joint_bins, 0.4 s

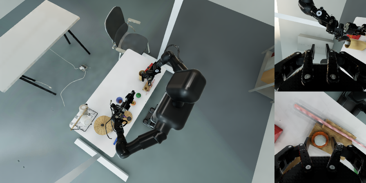R joints 77 -26 -33 83 -60 33 -19, 292 -236 41, 0 1 -100, -54 84 0, 57. L joints -59 48 -7 -90 15 -47 -22, 321 41 372, 6 -100 -2, -21 1 -98, 30. Camera 147 261 1297, 16 -25 -95, -85 -53 0

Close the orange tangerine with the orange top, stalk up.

127 129 128 127 129 128 127 138 128 128 128 128 128 128 128 88
